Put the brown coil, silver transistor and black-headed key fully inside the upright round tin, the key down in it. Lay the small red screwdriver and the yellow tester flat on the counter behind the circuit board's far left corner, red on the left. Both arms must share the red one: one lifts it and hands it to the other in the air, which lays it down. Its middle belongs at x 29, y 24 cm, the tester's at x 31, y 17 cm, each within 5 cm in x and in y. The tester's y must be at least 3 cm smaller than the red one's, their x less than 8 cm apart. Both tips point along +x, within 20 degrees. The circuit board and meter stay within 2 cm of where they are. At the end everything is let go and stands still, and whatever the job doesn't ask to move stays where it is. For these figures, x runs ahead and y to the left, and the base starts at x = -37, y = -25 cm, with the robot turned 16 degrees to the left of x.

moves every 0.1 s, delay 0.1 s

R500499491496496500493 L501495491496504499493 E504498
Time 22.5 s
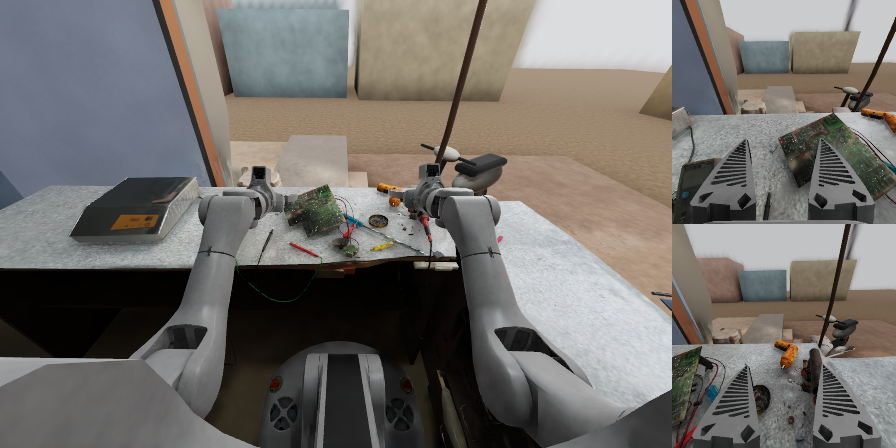C537 R563607440499540592600500501119e554590283 L451612440500543590600500500119e437590283 E500536

R499498482492492501493 L501491481493508499493
R501493470487487501482 L497482470488513499482
R503490461484484501487 L497478461484516499486
R510489453482485500478 L489472454483514500479
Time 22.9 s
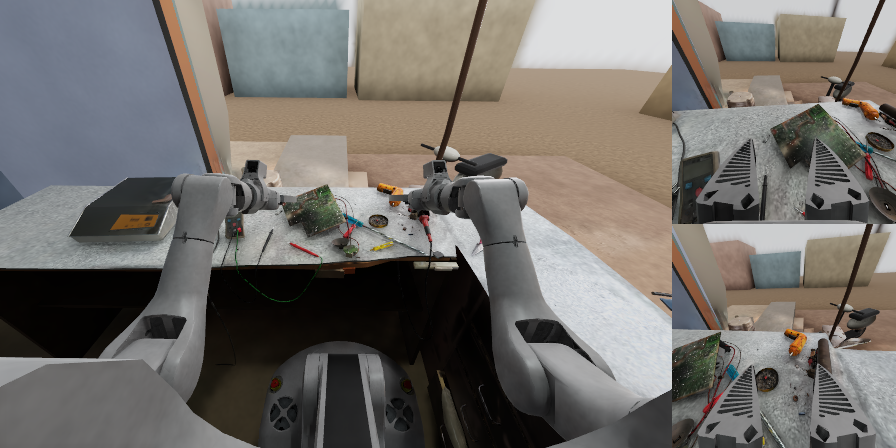C537 R561608430485553584599504515101e563589286 L454609430515555582599496484100e428586286 E500536

R508490473489493498485 L489483472488507502487
R510494461483491496493e601450517 L488486458482508503494e414408508
R512495441475490494485e608426522 L485484438474509505488e417381513
R518493424468490493485e607405525 L480480421467509507487e425358516
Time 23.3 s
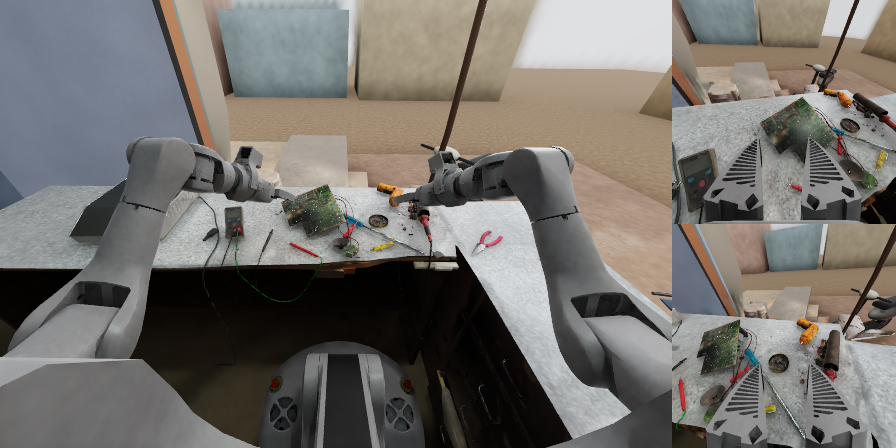C537 R557606422474562574596507527077e583582292 L458604422525563573596493473078e410571290 E500536

R525491409461494490477e597390528 L471479406461506510482e440345520
R535489396456497487486e584381529 L461477394456502513489e457340522
R544486387453502484479e579364525 L451477386453496516485e471325520
R553483380450507481488e572345521 L440474382451491518491e488315517
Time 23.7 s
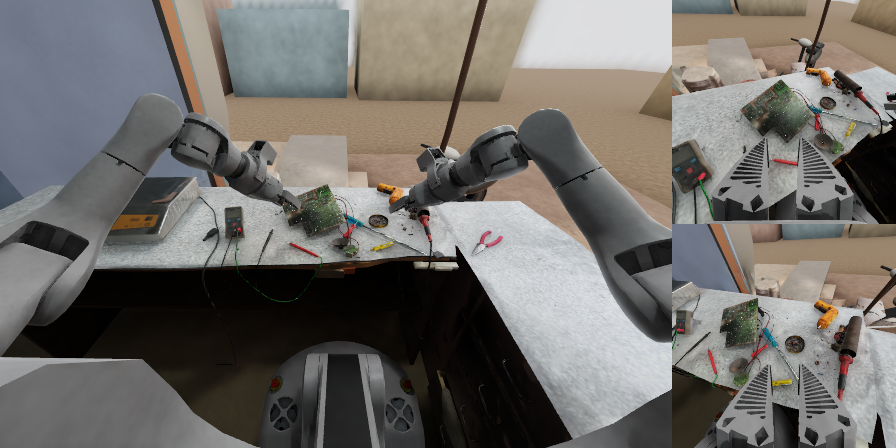C537 R548607408470577557592508538046e599567298 L468604408530578556591493460053e400548298 E500536

R565478389453512481488e561345515 L428471392454485518491e500324510
R579474401457518481495e550353508 L417468404459480517500e508343502
R584472423466521484500e541379499 L416466427468478514500e506376493
R579469446476521488500e532407492 L424465449477478510500e503407487
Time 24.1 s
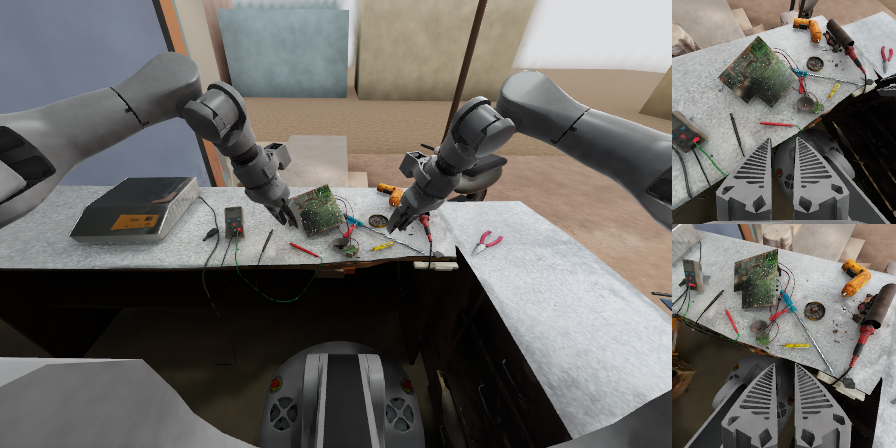C537 R545610386478593530589507544030e608543306 L468605386520594528590494456041e400518305 E500536

R566469468485519492500e524433489 L439466471486481507500e501436486
R542470491494513496500e515459491 L463469493496488503500e499463488
R514477509502505499500 L489479508502496500500
R500493505 L500494503
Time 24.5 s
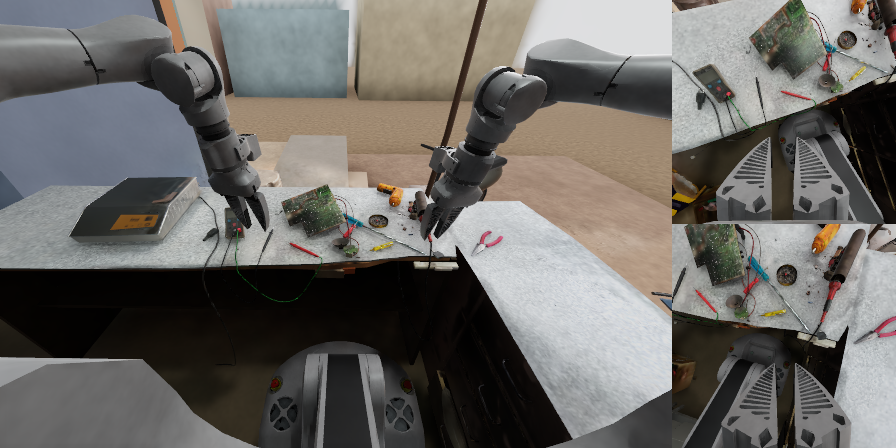C537 R563603375491598515596505527030e615523304 L451597376509598515596495473041e401498303 E500536

R500498501
hold
hold
hold
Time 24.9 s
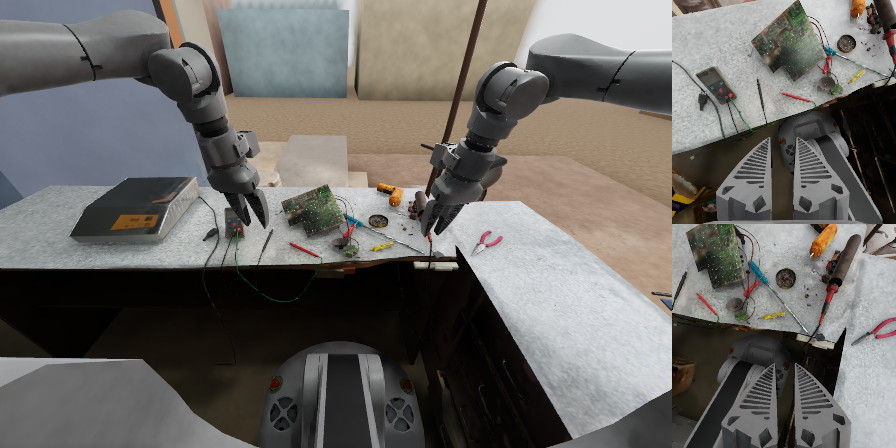C537 R563602376491598516596505527030e615523304 L451596377509598516596495474041e401497303 E500536

hold
B505502500
B510503500
B514504500
B518506500
B520507499
B521507499
B521508499
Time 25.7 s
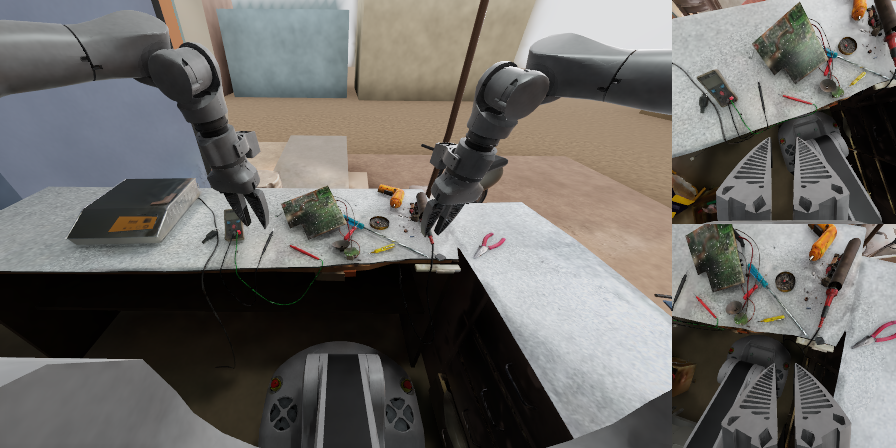C536 R562601378491598516596505527030e614522306 L449596379509598515596495474041e400496305 E500536

B521507499
B521508499
B521508499
B521508499
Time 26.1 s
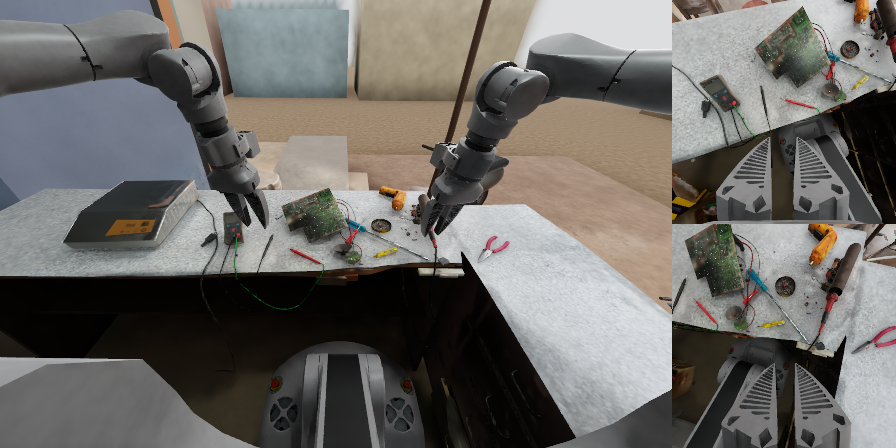C536 R563600376491598516596505526030e615521304 L451594377509598515596495473041e401495304 E500536

B521508499
B521507499
B521507499
B521507499
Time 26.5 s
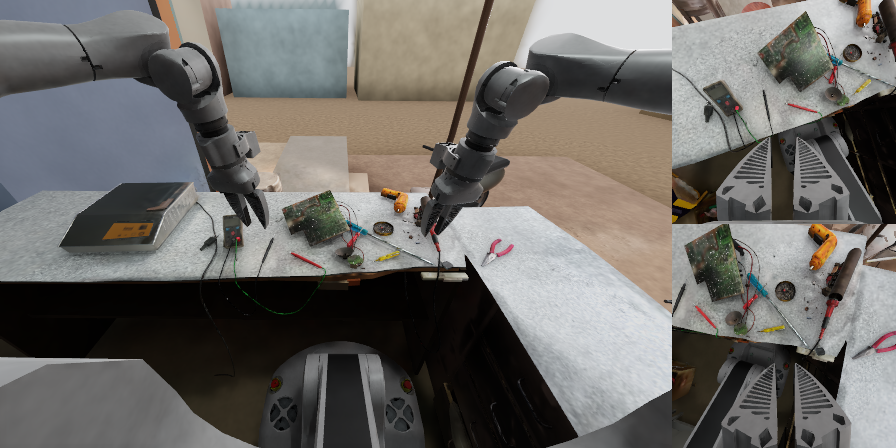C537 R565604376491598516596505526030e616525304 L452598377509598515596495473041e402499304 E500536

B521508499
B521508499
B521508499
B521508499
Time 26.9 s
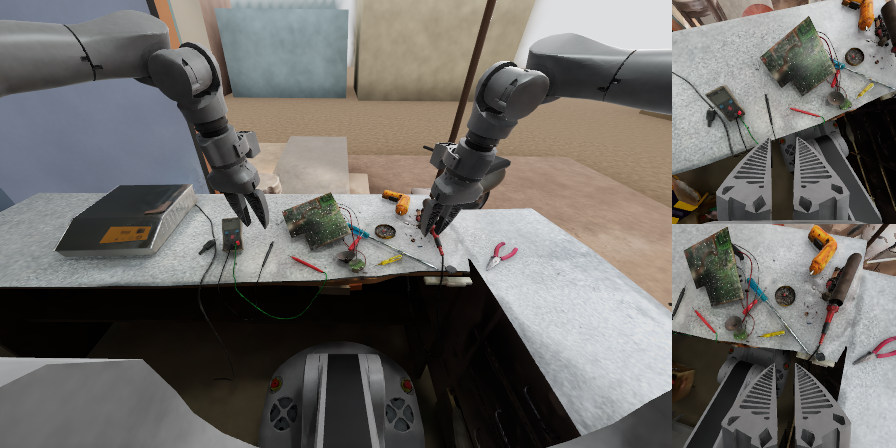C537 R560599373491598516597505525030e612520301 L448594375509598515596495472041e397494302 E500536

B522507499
B522507499
B522507499
B521508499
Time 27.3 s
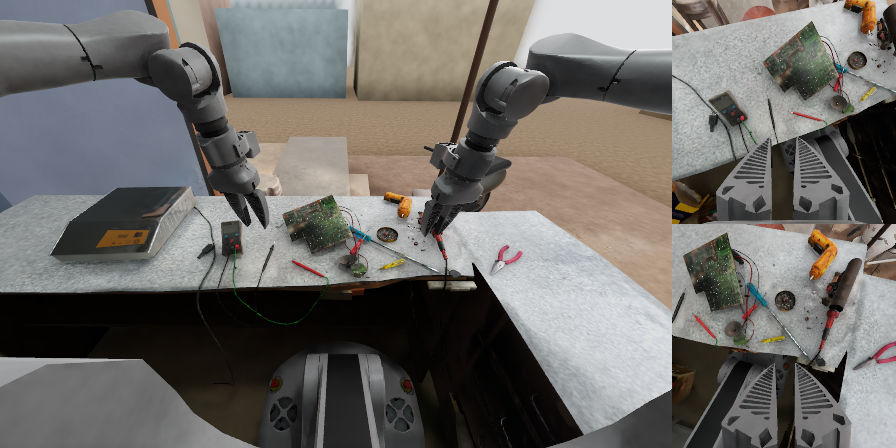C536 R561602374491598516597505526030e612522302 L449596377509598515596495473041e398497303 E500536

B521508499
B521508499
B521508499
B521507499
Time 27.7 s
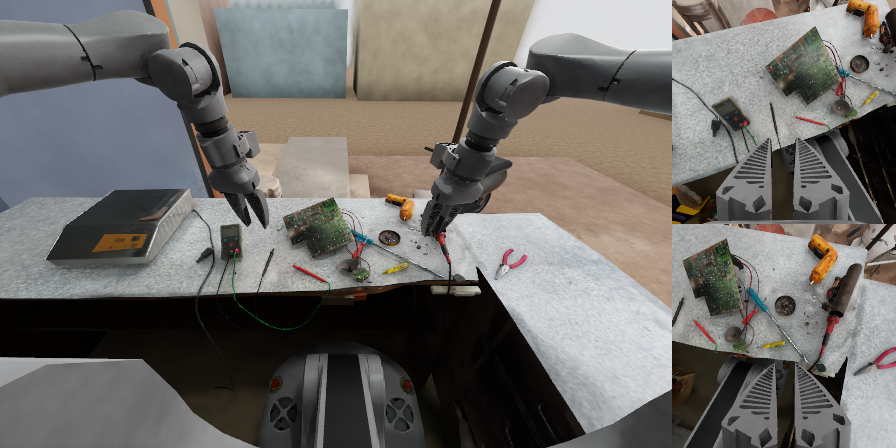C536 R561600380491598516596505527030e613521309 L449595381509598515596495474041e399495307 E500536

B521507499
B521507498
B521508498
B521508499
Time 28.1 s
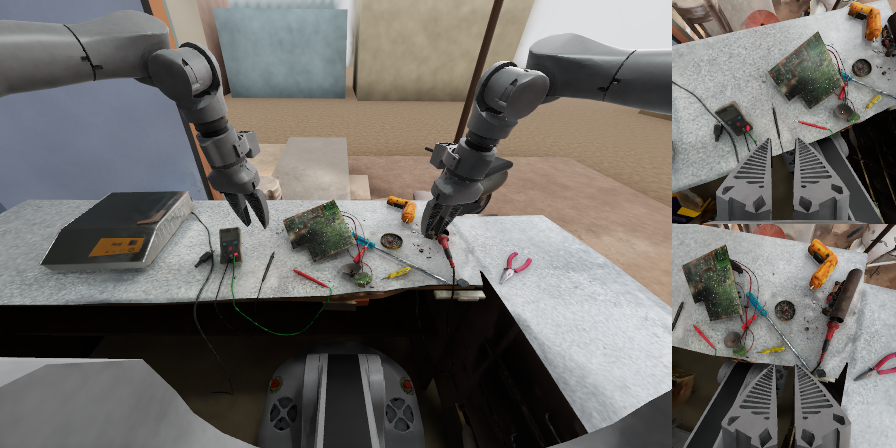C536 R565598378491598516596505527030e617519307 L453593378509598515596495474041e403494304 E500536

B521508499
B521508499
B521508499
B521507499
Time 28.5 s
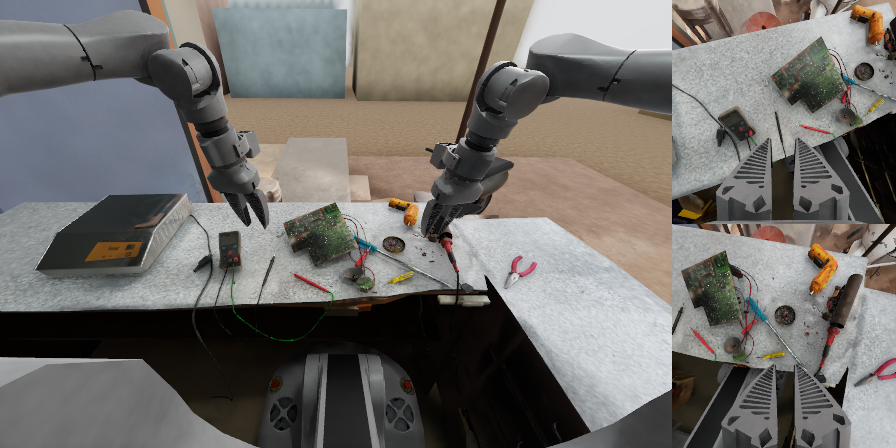C537 R564601381491598516596505526030e615522309 L452596382509598515596495473041e401496309 E500536

B521507499
B521507499
B521508499
B521508499
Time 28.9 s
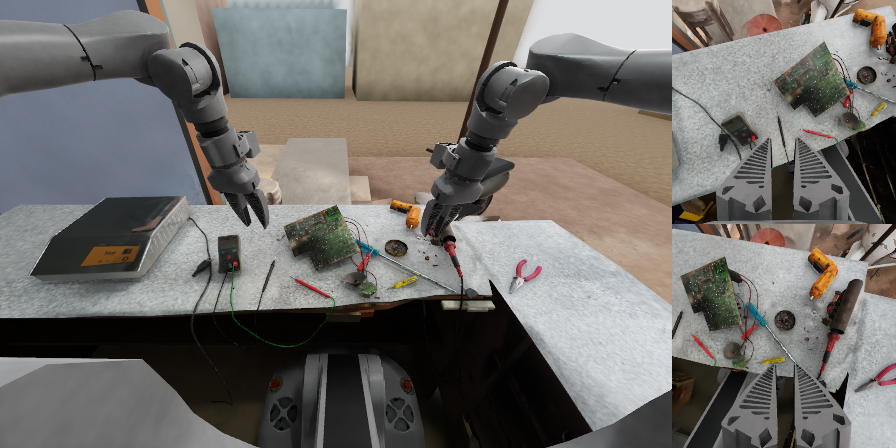C537 R566602376491598516596505527030e619523305 L454597377509598515596495474041e405497303 E500536

B522508499
B517506499
B512505499
B507504499
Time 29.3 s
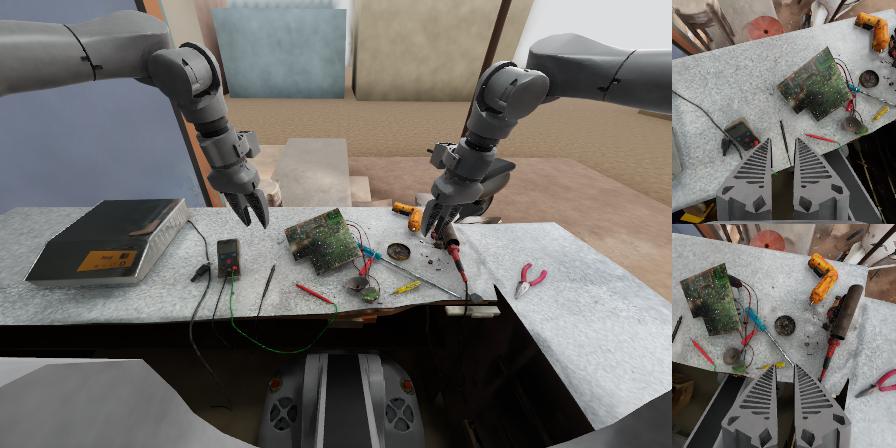C535 R559598379491598516596505527030e611519308 L447593379509598515597495474041e397494305 E500536

hold
hold
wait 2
R495506504500505502500
R490511509501509504500
